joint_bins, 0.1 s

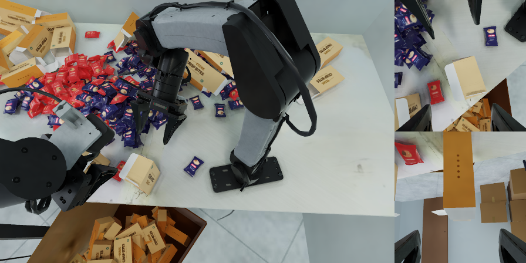R joints 35 95 69 -87 -47 60, 104 -175 149, -65 43 -63, -57 -82 1, 67. L joints -95 118 125 -70 -22 -38, 22 -87 227, 34 -43 -83, -79 -62 0, 50. Camera -122 -235 599, 43 -8 -90, -18 -98 0

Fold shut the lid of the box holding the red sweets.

128 128 128 128 128 128 176 128 128 128 128 128 128 131
